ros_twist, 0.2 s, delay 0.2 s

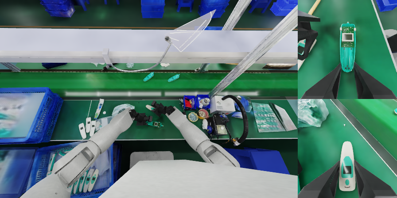R 523 -4 18, 38 60 -71, 85 -53 1, 38. L 400 53 19, -11 -56 -82, -98 19 1, 32. Base. Camera 159 59 963, 44 -2 -90, -2 -100 2

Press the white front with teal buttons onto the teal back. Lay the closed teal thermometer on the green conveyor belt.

right_twist: {linear: {x: -0.022, y: 0.036, z: 0.124}, angular: {x: 0.04, y: 0.02, z: 0.10}}
right_gripper: {position: 0.027}
left_twist: {linear: {x: 0.000, y: 0.000, z: 0.000}, angular: {x: 0.00, y: 0.00, z: 0.00}}
left_gripper: {position: 0.029}
cmd_vel: {linear: {x: 0.000, y: 0.000}, angular: {z: 0.00}}
